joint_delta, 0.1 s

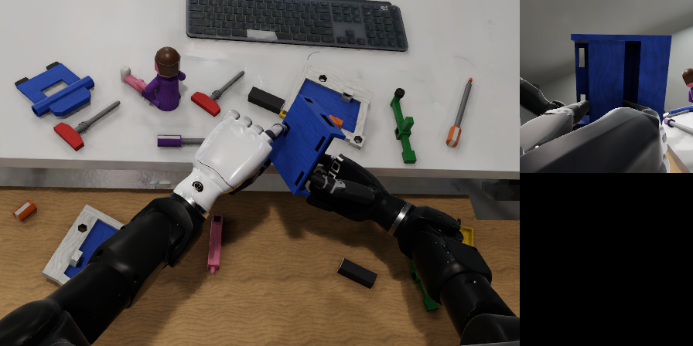R joints -38 0 -17 59 11 4 56, 480 27 74, -9 82 56, 91 30 -29, 37, tips -22 86 168, -23 142 175, -27 102 120, -46 104 116, -64 103 111. L joints -38 23 -51 30 53 -5 43, 520 66 64, 61 -61 -50, 39 -31 86, 43, tips -6 85 166, -5 146 176, 7 99 122, 26 105 118, 44 109 116. Camera 8 192 713, 57 -13 -81, -2 -99 14

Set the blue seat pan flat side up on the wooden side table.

R500500500500500500500505t500500500i500500500 L501498499499502503500457
